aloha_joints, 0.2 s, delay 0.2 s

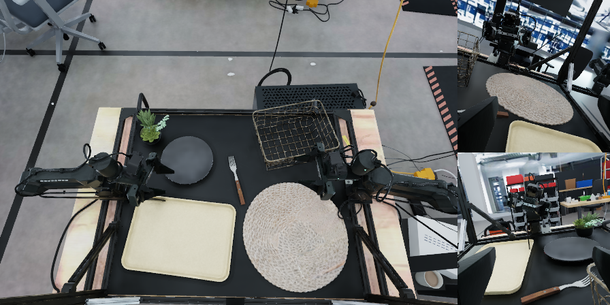R joints -15 10 -1 14 -16 9, 20 -210 198, -1 100 7, 99 2 -15, 80. L joints 4 2 1 3 12 -22, -23 216 198, -15 -99 3, -91 15 37, 80. Camera -297 11 1014, 42 1 -91, 1 -100 -1
[0.062, 0.040, 0.024, 0.048, 0.209, -0.382, 1.00, -0.262, 0.169, -0.010, 0.245, -0.278, 0.163, 1.00]

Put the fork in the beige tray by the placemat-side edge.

[0.062, 0.040, 0.024, 0.049, 0.209, -0.382, 1.00, -0.238, 0.264, 0.071, 0.186, -0.243, 0.218, 1.00]
